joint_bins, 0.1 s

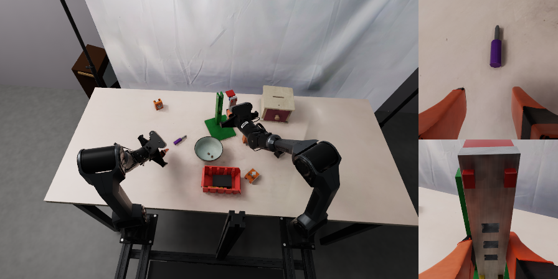R joints 33 107 -55 19 -28 -14, 448 -49 183, 87 36 -35, 39 -92 0, 28. L joints 10 98 -23 60 -37 -2, 329 250 67, 66 -38 -64, -67 -69 -28, 42. Camera -193 48 943, 54 0 -84, 2 -100 2

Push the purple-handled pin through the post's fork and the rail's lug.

128 128 128 128 128 128 0 133 137 124 135 119 124 108
